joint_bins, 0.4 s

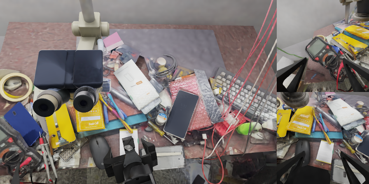R joints 2 0 14 -109 3 -2 60, 402 -107 87, 72 12 -68, 19 -98 3, 97. L joints -15 -13 -3 115 -7 -1 -29, 378 236 124, 94 1 -33, -11 -94 -33, 99. Camera 353 -79 634, 38 -13 -91, -9 -99 11

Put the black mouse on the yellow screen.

122 121 145 134 134 122 153 239 128 128 128 128 128 128 128 253
